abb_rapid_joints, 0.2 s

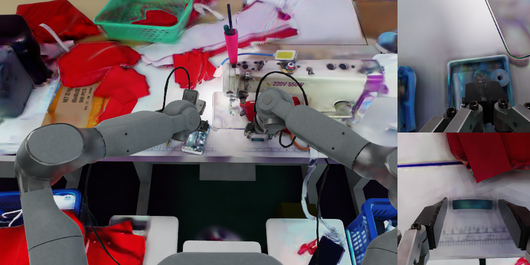R joints 32 59 -77 73 153 -37 56, 653 -157 12, 26 -1 -97, -5 -100 0, 58. L joints -41 -71 95 -75 -141 24 -32, 688 46 22, 47 -12 -87, -26 -97 0, 0. Camera 14 12 990, 56 3 -83, 2 -100 -2
T_ROB_R: MoveAbsJ [32.0,58.9,-77.4,72.6,153.4,-36.6,56.2], vmax, fine, tool0;
T_ROB_R: g_MoveTo 58.3;
T_ROB_L: MoveAbsJ [-40.8,-71.5,94.9,-75.1,-141.1,24.5,-31.7], vmax, fine, tool0;
T_ROB_L: g_MoveTo 0.0;

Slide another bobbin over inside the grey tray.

T_ROB_L: MoveAbsJ [-42.5,-68.0,95.4,-82.1,-140.8,21.7,-33.6], vmax, fine, tool0;
